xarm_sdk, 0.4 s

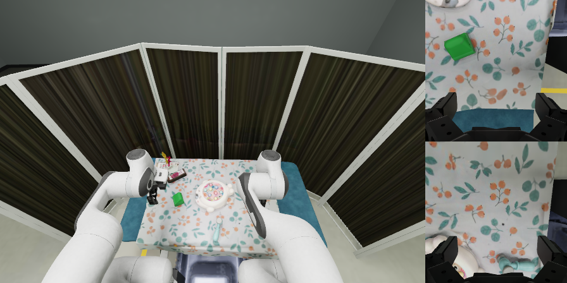R 329 -252 297, -2 -1 -100, -100 1 2, 85. L 335 263 304, 1 0 -100, -100 -2 -1, 85. Camera -96 -54 1139, 70 4 -72, 3 -100 -3
right.set_servo_cartesian([328.9, -251.5, 297.0, 179.1, -0.7, -90.4])
right.set_gripper_position(850)
left.set_servo_cartesian([335.1, 262.7, 304.2, -179.5, -0.2, -88.9])
left.set_gripper_position(849)

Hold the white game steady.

right.set_servo_cartesian([346.6, -240.3, 280.2, 178.7, 3.5, -89.1])
left.set_servo_cartesian([323.9, 230.3, 283.6, -179.6, -0.1, -80.9])
